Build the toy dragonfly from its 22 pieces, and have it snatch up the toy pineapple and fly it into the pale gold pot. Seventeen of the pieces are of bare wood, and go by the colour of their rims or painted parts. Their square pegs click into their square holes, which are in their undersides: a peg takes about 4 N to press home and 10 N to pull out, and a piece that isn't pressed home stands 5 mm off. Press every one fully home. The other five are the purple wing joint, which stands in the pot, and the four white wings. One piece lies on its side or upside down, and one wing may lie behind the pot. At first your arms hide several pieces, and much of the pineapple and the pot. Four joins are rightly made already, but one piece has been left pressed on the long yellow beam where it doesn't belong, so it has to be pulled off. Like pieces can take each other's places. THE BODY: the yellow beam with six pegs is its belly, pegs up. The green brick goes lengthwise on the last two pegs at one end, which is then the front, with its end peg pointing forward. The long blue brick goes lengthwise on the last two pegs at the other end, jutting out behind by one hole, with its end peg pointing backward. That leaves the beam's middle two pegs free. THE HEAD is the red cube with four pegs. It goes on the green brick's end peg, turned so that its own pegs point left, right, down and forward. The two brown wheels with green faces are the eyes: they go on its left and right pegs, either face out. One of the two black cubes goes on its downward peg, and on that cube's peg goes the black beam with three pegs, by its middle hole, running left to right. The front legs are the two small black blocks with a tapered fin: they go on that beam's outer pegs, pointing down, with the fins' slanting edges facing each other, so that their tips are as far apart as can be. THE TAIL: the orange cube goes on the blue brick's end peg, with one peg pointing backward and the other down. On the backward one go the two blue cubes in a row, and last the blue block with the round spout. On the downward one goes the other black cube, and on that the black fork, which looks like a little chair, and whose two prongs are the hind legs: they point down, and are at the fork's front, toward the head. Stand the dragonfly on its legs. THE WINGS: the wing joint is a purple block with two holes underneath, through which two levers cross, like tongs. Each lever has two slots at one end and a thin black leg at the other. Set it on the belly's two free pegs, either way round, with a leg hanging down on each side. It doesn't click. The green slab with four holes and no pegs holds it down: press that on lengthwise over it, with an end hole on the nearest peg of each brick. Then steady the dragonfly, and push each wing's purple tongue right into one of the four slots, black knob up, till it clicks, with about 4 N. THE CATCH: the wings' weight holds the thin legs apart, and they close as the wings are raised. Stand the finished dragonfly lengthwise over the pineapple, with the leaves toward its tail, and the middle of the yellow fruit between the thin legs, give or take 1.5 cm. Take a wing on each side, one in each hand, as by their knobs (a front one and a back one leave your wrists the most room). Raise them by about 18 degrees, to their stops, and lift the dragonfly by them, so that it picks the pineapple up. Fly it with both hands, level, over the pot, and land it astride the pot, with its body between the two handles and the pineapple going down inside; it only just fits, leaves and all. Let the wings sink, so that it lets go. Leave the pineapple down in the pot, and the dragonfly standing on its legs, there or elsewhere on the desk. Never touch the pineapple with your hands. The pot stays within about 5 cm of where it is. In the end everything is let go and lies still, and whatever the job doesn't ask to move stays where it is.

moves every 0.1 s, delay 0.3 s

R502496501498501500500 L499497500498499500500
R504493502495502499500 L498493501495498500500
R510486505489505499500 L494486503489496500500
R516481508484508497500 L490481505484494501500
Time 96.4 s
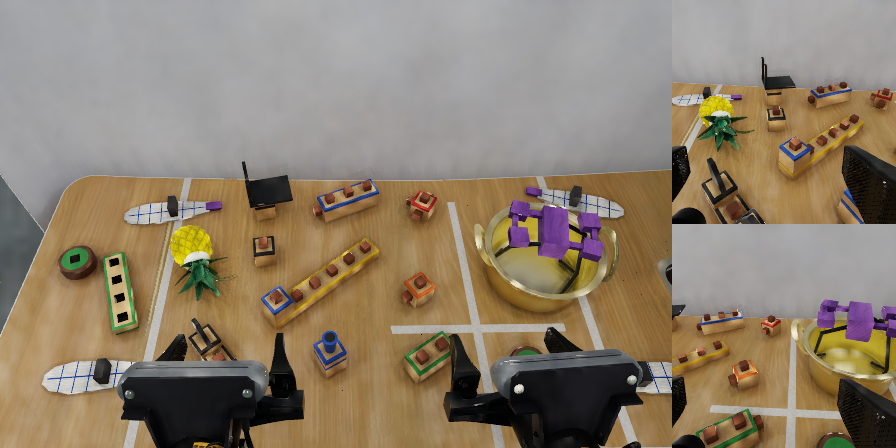C553 R548632310489534593599505509100 L475632309502531595600495499100

R523477514478511497500 L486476511479493500500
R527475519475512497500 L483475515475492500500
R531478524473513498500 L480477521473491499500
R533481526472512499500 L477480524473490498500
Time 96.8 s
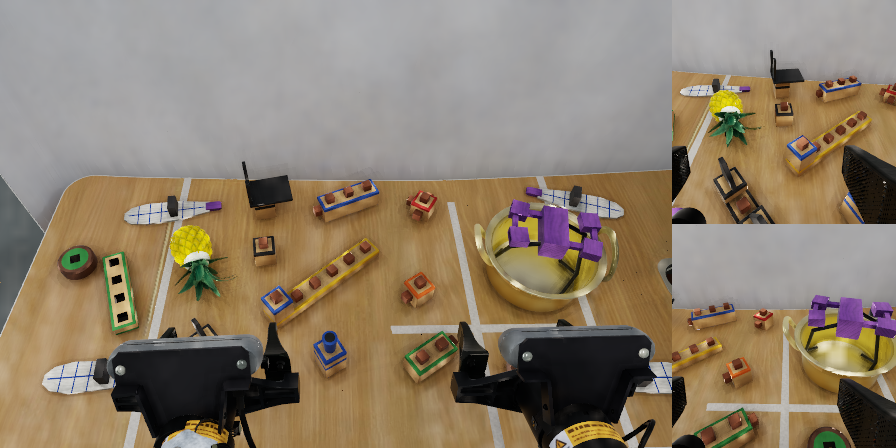C553 R550627312495546589600505503100 L473627310498543590600496504100

R533488526473512501500 L476486526474491497500
R534492524475511501500 L475491527475492497500
R529497518481509501500 L478496523479494497500
R524500513485507501500 L482499519483495496500
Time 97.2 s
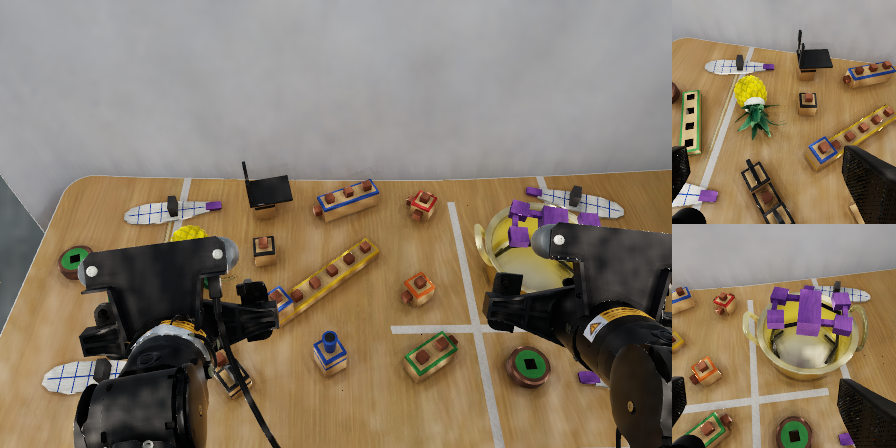C553 R560619320507570571599503487100 L466619317489567573599498516100

R515502506491504500500 L489501511489497498500
R509501502495502499500 L494502506493498498500
R505500500 L497502502496499499500
R504500500
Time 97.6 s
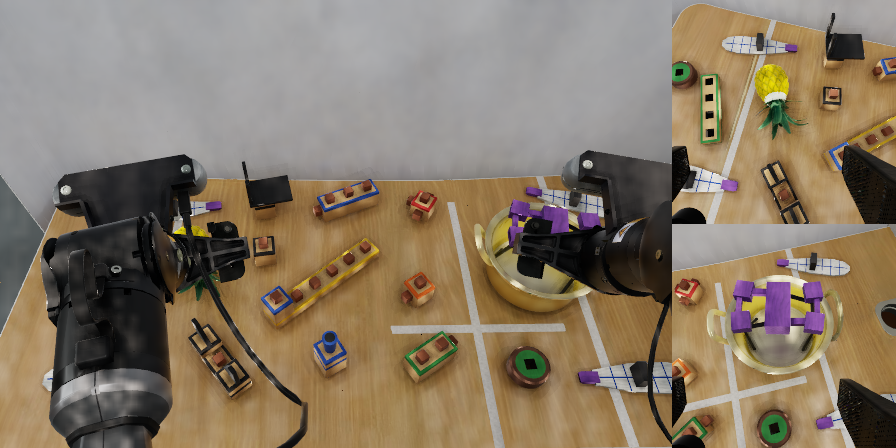C553 R568618326511584553597502477100 L459617325487582556597499524100

R504499501
R503500501
R503500501
hold
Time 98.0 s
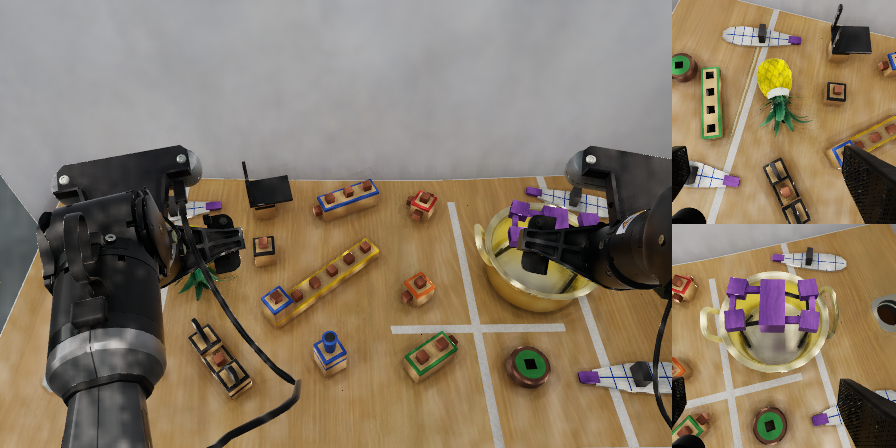C553 R569618326511585551597501477100 L458618326487584552597499525100

hold
hold
hold
hold
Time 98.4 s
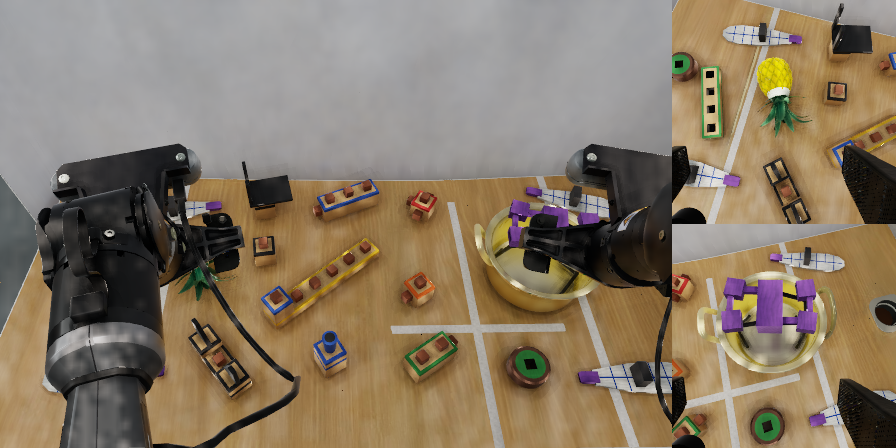C553 R570618327512585551597500477100 L458618326487585551597499525100

R492503503499497502500 L502502501500497497500
R485507507497494504500 L503505502500494494500
R469515514494488509460 L507511504499487487462
R454521520492482513460 L511515506499481482462
R438526523489477518460 L515520508498474476476
R427529523488474521460 L518522508498469472495
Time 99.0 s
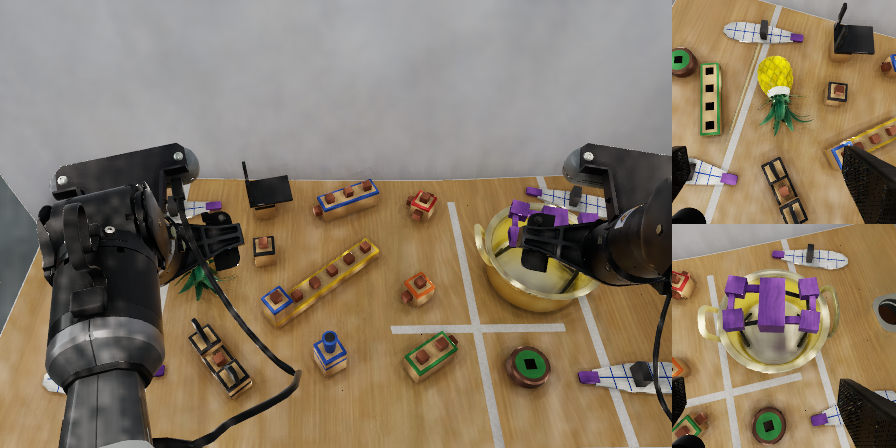C553 R568619328509587549598501479093 L458619326488586550596496529093

R419529520488473523460 L520524508497465471500
R416528517489473524470 L520525508496464471500
R415526513489475525486 L520525507494463472500
R415525509490476525500 L520525506493463473500
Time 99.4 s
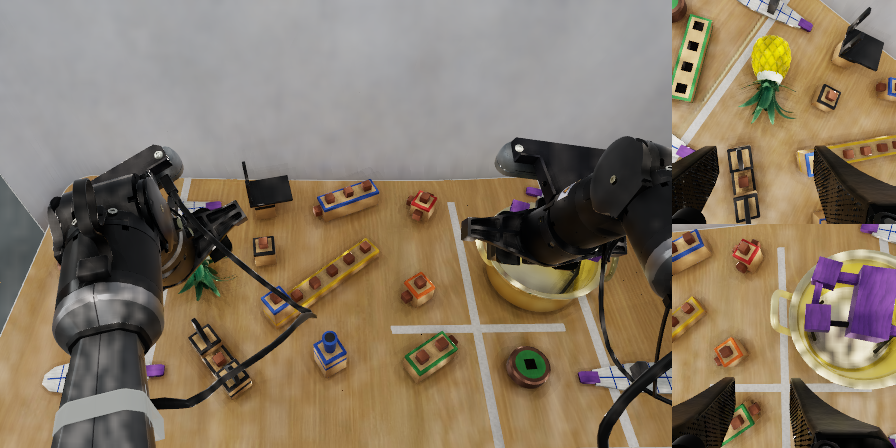C553 R550629335482592536598519501028 L462625328496589544579476556062

R414524505491478526500 L520524505492462474500
R413523502491479526500 L520524504491462475500
R418522500492482525500 L520524504490461476500
R423521498493485524500 L520524503489461477500
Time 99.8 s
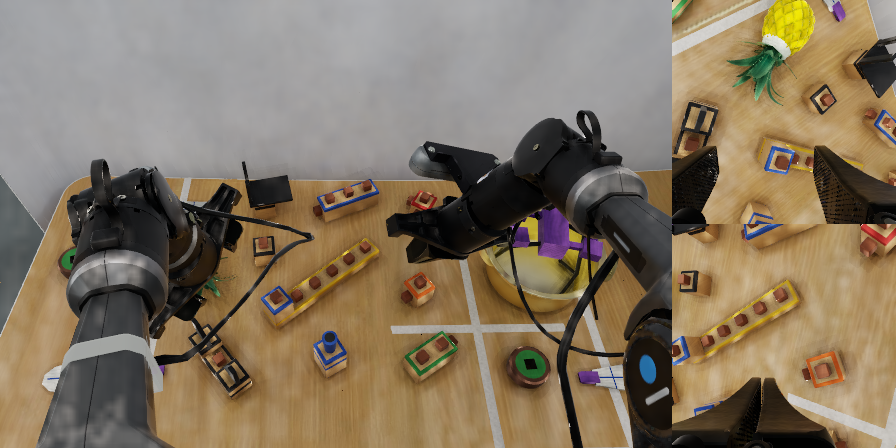C553 R523639341451586515586545522002 L468632330506592538540463584062

R439519497495489520500 L520523502487461478500
R452516497496492516500 L519523501486461479500
R470511497498495510500 L518521501486463481500
R482508498499498506500 L517520500487464482500
